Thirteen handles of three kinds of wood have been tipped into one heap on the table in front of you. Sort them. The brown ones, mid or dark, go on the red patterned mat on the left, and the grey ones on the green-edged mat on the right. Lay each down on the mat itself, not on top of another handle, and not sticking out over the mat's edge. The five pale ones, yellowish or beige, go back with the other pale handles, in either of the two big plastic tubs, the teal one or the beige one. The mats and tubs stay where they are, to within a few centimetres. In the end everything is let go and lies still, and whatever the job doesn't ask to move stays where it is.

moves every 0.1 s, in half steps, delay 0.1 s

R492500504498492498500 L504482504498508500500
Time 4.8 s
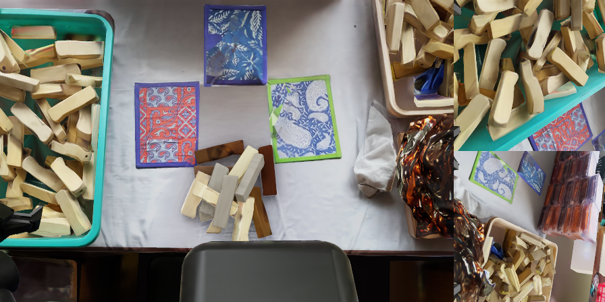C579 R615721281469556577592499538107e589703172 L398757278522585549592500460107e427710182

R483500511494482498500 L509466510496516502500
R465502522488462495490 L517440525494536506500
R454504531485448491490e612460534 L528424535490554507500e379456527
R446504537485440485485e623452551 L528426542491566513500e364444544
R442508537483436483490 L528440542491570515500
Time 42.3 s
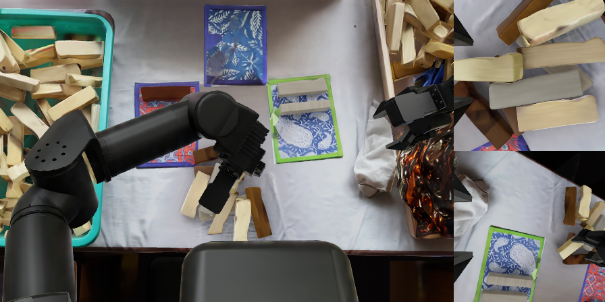C579 R576747307459590485467500594055e628679237 L507781297502600503414500551058e440694274

L502532496
L502530498
L502518498500498500460
L502506498500498500460
L502502498500500500460
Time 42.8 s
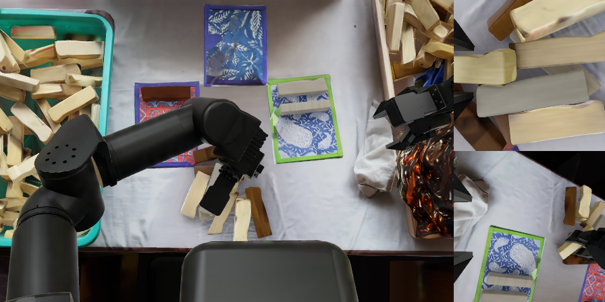C579 R576747307459590485467500594055e628679237 L508786297502600503414500551032e442695273

L502500498500500500468
L502500498500500500468
L502500498498500500468
L502486498
L500472498
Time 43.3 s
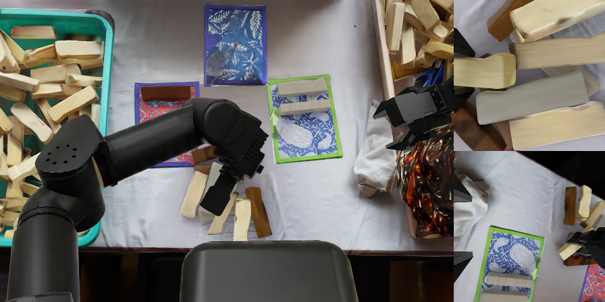C579 R576747307459590485467500594055e628679237 L508786296501600502414500551032e441695273

L500446504
L498428508
L501436510
L498454508
L498476506
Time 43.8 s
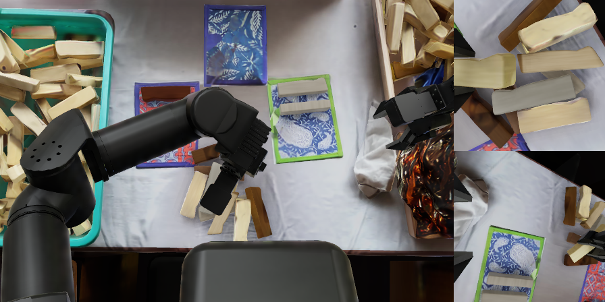C579 R576747307459590485467500594055e628679237 L508772296502600502414501551032e438692274

L498490506
L498496504
L498496504
L498496504
L498496504
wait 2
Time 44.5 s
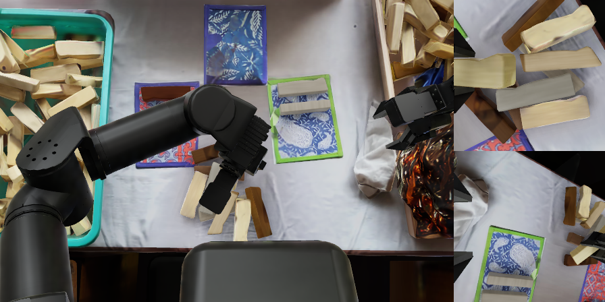C579 R576747307459590485467500594055e628679237 L508771297502600502414500551032e436691274

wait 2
L484492505502504500490
L470484508504506500490
L435472520506512498490
L407464527508520496490
L380470539512524495490
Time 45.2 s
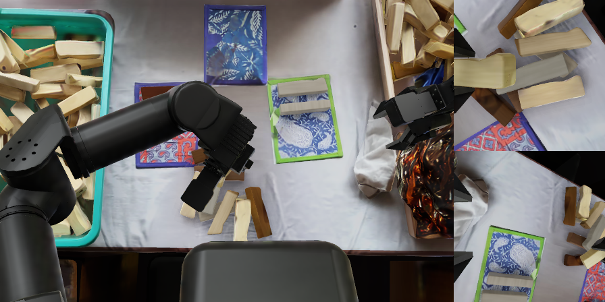C579 R576747307459590485467500594055e628679237 L496766299504600505419500559032e427688273

L374478539512524495490
L368482537512524495490
L370482537512524495490
L370480535510524495490
L372480535510524493490
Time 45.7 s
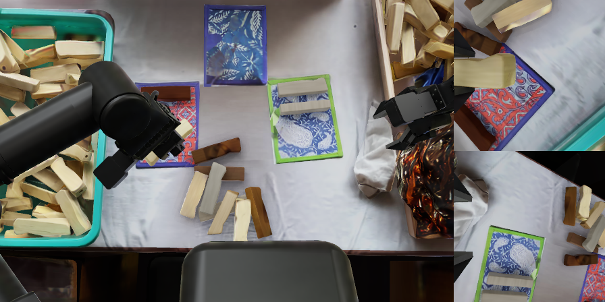C579 R576747307459590485467500594055e628679237 L465762309512598513436498577032e403676265

L368482533510526493490
L367484529508526496490
L367486527508524496490
L367486529508524494490
L363488530506524492490
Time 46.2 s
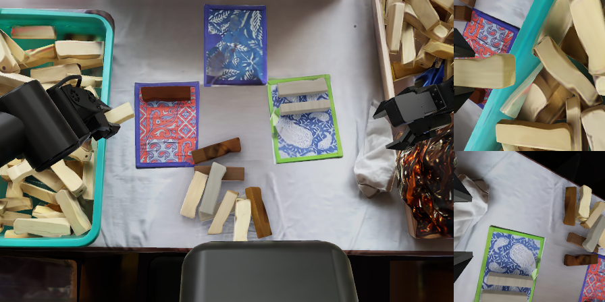C579 R576747307459590485467500594055e628679237 L431757319525595516460495592032e385663251

L362488532506522492490
L367500529506520494490
L377514525506518494490
L425544512502510498490
L464570498
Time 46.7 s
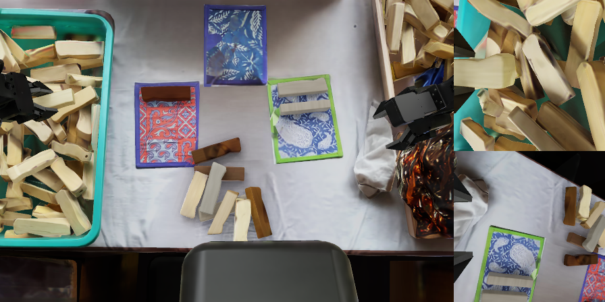C579 R576747307459590485467500594055e628679237 L405758326532593517473492596032e381661244

L504562494e515538515
L502544492e510530507
L502534492
L502532494
L502520496498502500514
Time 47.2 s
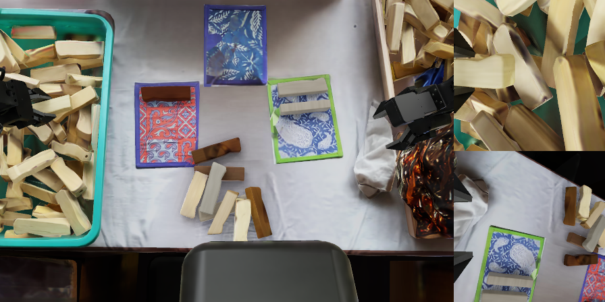C579 R576747307459590485467500594055e628679237 L405768325533593516474493596032e384666246

L500512494498502500514
L500506496498500500512
L500506494
L500506496
L500506496
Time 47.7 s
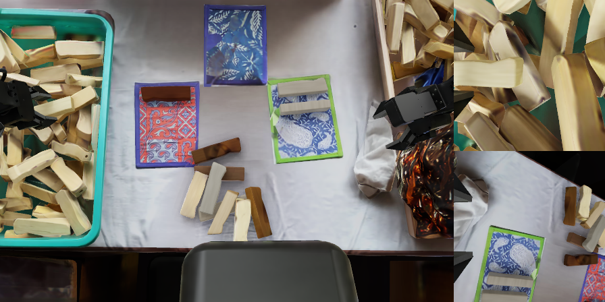C579 R576747307459590485467500594055e628679237 L405769325533593515474493596044e384667247

L502506496
L502504496
L500502498
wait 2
L494482496
L488464495
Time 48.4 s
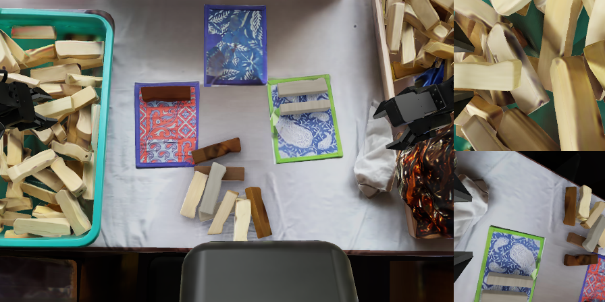C579 R576747307459590485467500594055e628679237 L405768324533593514474495597044e383665245

L489426489
L497398486500500504500
L555436487500500508500
L610486490501500512500
L649514482495504510500
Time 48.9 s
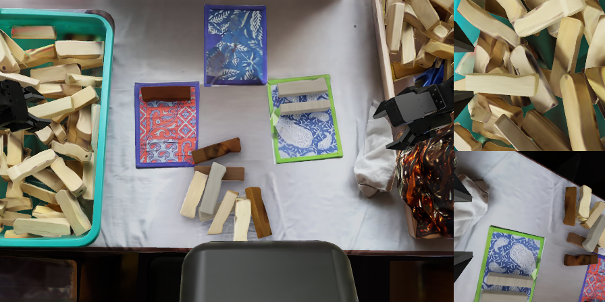C579 R576747307459590485467500594055e628679237 L413757320526596513473494596044e382661244

L649516484495502510500
L647518484495502510500
L647518484495504510500e560556571
L647518484497504510500e576564574
L651522478494502508500
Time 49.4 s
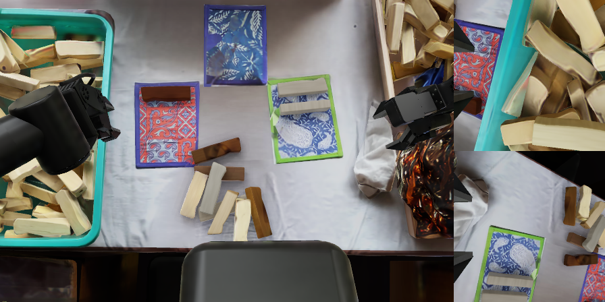C579 R576747307459590485467500594055e628679237 L451763315514599508472496596044e398672261

L649522478493502510500
L647520484495500510500
L647522480495500510500
L647524478493500510500
L637534478492500508500e646530538
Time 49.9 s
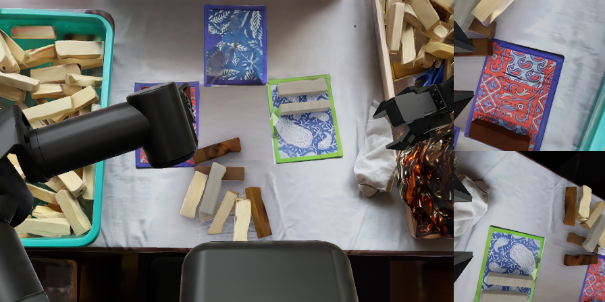C579 R576747307459590485467500594055e628679237 L486770309503600502472499596044e425685274

L627544481494500508500e640516526
L572544496498500506500
L538542496
L502528500
L500510498e508496504
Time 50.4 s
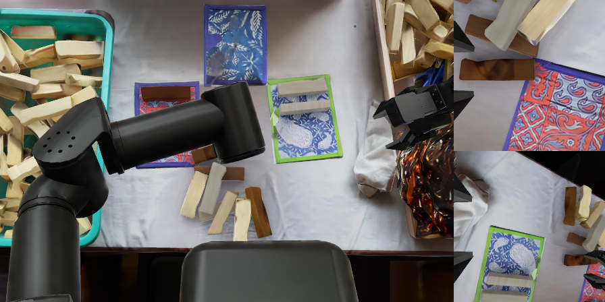C579 R576747307459590485467500594055e628679237 L499779308500600500472500596044e444689277

Le504492506
L498496508
L500496506
L500498504
hold
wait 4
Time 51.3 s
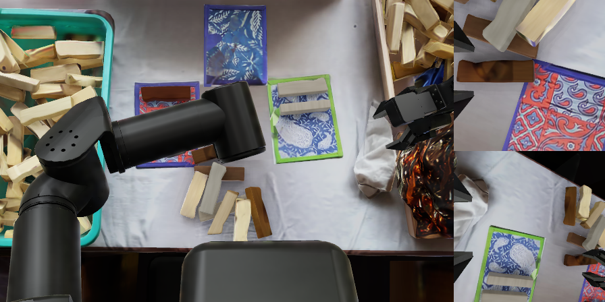C579 R576747307459590485467500594055e628679237 L499779308500600500472500596044e445689277

hold
L500514500500500502500
L502526500
L502538496498498502500
L500548492
L500544492e514502499
L500536492e510498501
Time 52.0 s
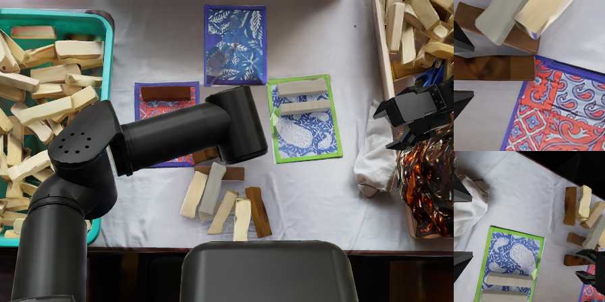C579 R576747307459590485467500594055e628679237 L500788307500600499471501596044e448690277

L496524502
L496522502
L500514498500500500460
L500508494500500500460
L500504496500500500467
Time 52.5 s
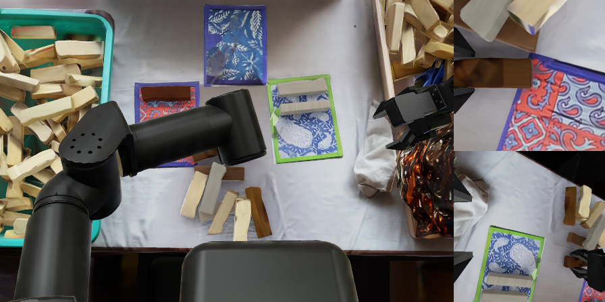C579 R576747307459590485467500594055e628679237 L500791308499600500471499596033e450691277

L500504494498500500467
L500504494498500500467
L500488494
L500474494
L500444500
L500422506
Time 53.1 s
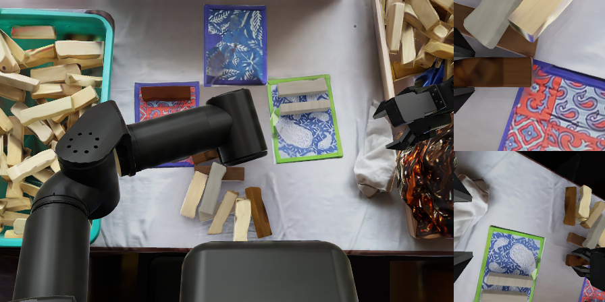C579 R576747307459590485467500594055e628679237 L499787306498600499471501596033e449689278

L502432508e479460525
L502450508e485462523
L493474514
L494490506
hold
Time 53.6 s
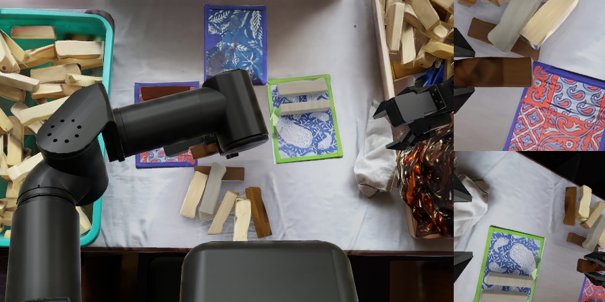C579 R576747307459590485467500594055e628679237 L500776308499600500471500596033e445683281

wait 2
L484496509500504500490
L473494520500508498490
L440490545502516498490
L415484561500522498490
L392482576502524500490e437420520
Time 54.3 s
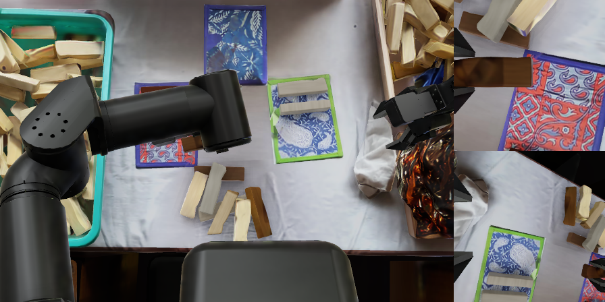C579 R576747307459590485467500594055e628679237 L491775313502600497482503598033e438677283

L388482580502526500490
L404510567502522502490
L425542552502516502490
L461562520500508502490
L482568503
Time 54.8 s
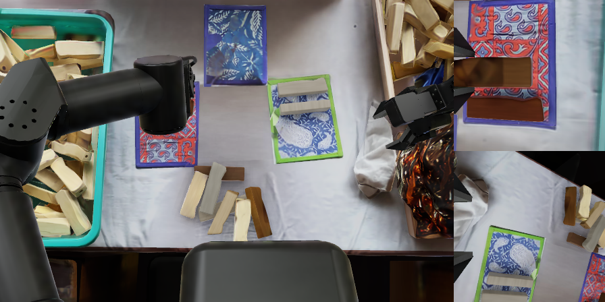C579 R576747307459590485467500594055e628679237 L471780328502600499498501600033e430669285

L502554492
L502538494
L500528498
L502528498
L500518496498500500514
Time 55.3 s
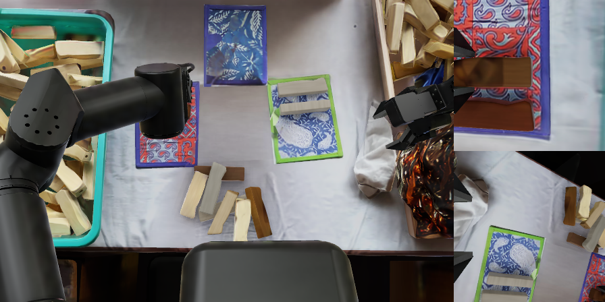C579 R576747307459590485467500594055e628679237 L471789328502600498498502600033e433675283

L500508496498500500510
L500502498500500500508
hold
hold
hold
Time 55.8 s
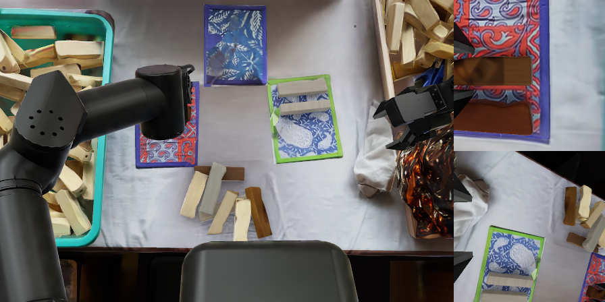C579 R576747307459590485467500594055e628679237 L471790327502600498498502600042e433674283

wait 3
L500482500
L500464502
L500424500500496500506
L504392492502490500506
L521414451504470500500
L537450408504452498500
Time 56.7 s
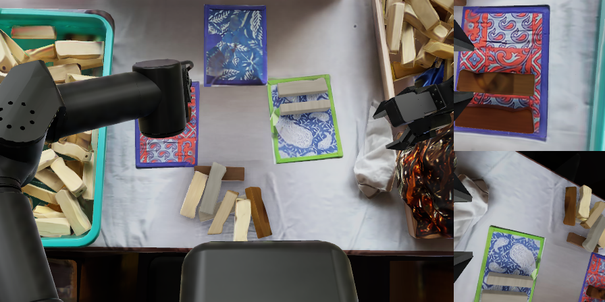C579 R576747307459590485467500594055e628679237 L472774322501600499486501599047e427671283

L547482373500446496500
L547492365498442496500
L548496359496440496500
L550496345496432496500e464582430
L547492329496424498500e450570421
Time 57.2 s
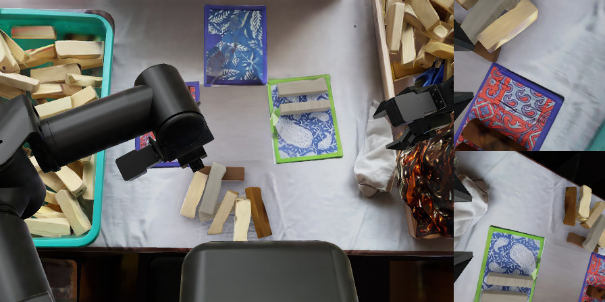C579 R576747307459590485467500594055e628679237 L485771294505600503445500583047e420688270

L540488318496416504500e443574403
L532500314492416506500e452582390
L526516314488422507500e465584382
L517536371488458503500
L509542441494486500500
